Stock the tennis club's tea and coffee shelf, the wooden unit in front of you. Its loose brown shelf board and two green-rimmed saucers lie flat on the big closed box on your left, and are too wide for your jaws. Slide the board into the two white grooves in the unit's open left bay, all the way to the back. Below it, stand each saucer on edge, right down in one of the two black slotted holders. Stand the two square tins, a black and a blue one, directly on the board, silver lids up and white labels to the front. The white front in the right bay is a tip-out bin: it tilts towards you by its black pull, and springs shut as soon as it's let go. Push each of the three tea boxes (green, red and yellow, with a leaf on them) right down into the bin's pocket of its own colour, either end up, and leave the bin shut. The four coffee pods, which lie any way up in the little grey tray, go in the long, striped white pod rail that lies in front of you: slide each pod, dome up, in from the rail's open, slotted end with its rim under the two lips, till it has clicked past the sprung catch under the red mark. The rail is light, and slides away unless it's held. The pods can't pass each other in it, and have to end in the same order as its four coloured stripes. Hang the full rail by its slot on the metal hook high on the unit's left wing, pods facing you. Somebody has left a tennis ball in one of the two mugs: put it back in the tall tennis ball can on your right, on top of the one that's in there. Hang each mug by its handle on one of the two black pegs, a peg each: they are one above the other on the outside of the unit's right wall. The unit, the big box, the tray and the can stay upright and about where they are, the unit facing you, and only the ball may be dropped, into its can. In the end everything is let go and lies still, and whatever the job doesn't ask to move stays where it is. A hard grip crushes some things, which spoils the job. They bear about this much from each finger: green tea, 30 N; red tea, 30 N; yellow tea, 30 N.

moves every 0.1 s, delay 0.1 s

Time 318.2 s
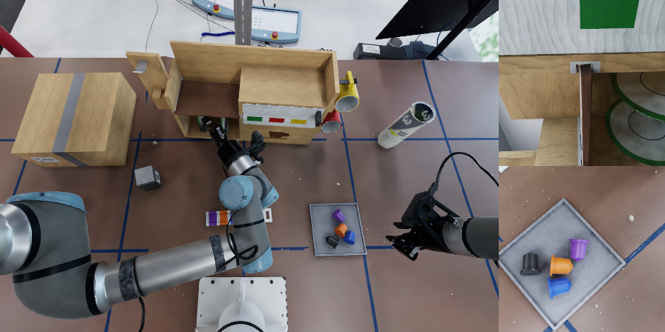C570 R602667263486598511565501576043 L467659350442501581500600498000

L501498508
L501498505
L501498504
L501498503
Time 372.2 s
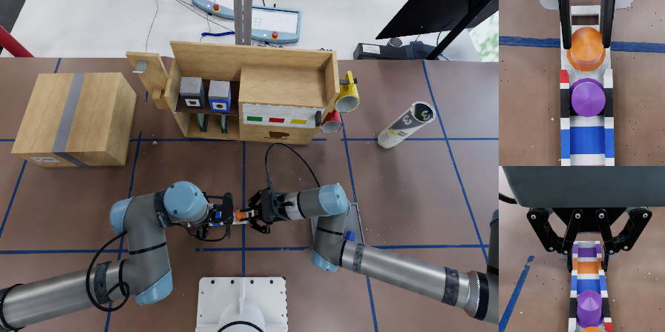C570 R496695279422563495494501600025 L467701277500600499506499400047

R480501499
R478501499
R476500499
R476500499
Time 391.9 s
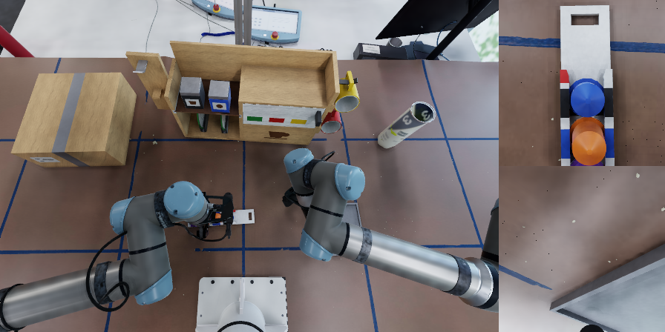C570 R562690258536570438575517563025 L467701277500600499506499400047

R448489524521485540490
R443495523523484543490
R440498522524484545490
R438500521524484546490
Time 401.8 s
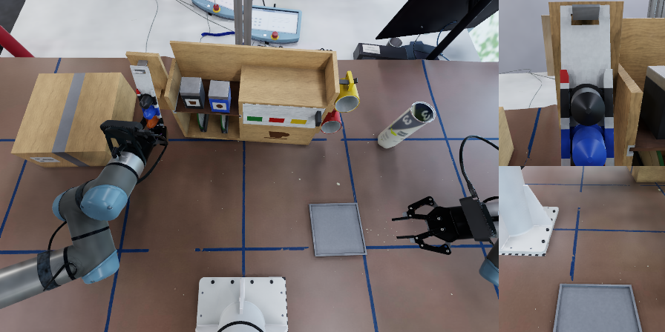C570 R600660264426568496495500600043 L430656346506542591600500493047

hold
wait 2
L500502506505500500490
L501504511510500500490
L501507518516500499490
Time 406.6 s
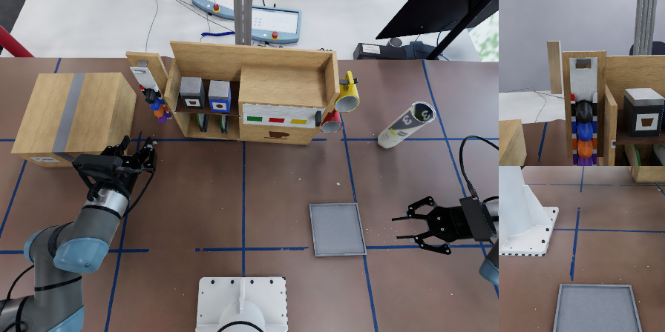C570 R600660264426567496495500600043 L428642324507532595600500493057

hold
hold
hold
hold
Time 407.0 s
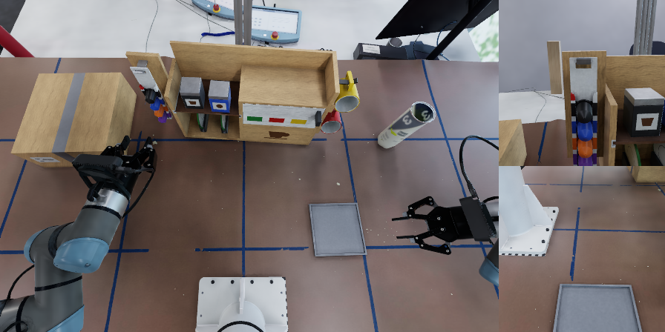C570 R600660264426567496495500600043 L428642324507532595600501493057

hold
hold
hold
hold
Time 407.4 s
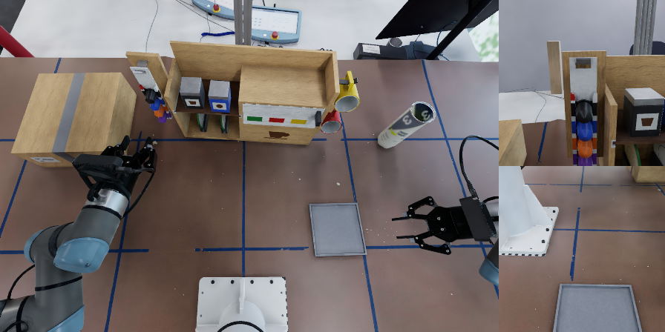C570 R600660264426567496495500600043 L428642324507532595600501493057

done
